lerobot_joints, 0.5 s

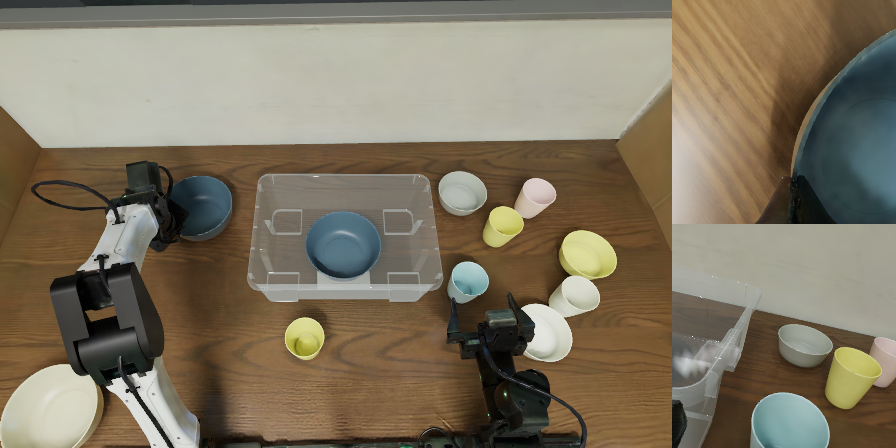R joints 0 0 1 -4 0 -14, 245 -255 182, 100 -1 -8, 1 -97 23, 93. L joints 12 119 90 -37 -6 -41, 468 380 70, 35 20 -92, 80 -58 18, 2. Camera 21 20 883, 49 -2 -87, -3 -100 1
{"right_j1.pos": -0.1, "right_j2.pos": 0.0, "right_j3.pos": 0.7, "right_j4.pos": -4.5, "right_j5.pos": -0.3, "right_j6.pos": -14.1, "right_grip.pos": 100, "left_j1.pos": 12.5, "left_j2.pos": 119.2, "left_j3.pos": 89.6, "left_j4.pos": -37.0, "left_j5.pos": -6.0, "left_j6.pos": -41.4, "left_grip.pos": 2}

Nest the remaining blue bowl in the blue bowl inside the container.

{"right_j1.pos": -0.1, "right_j2.pos": 0.0, "right_j3.pos": 0.7, "right_j4.pos": -4.5, "right_j5.pos": -0.3, "right_j6.pos": -14.1, "right_grip.pos": 100, "left_j1.pos": 12.3, "left_j2.pos": 117.2, "left_j3.pos": 95.9, "left_j4.pos": -45.3, "left_j5.pos": -6.3, "left_j6.pos": -41.5, "left_grip.pos": 0}
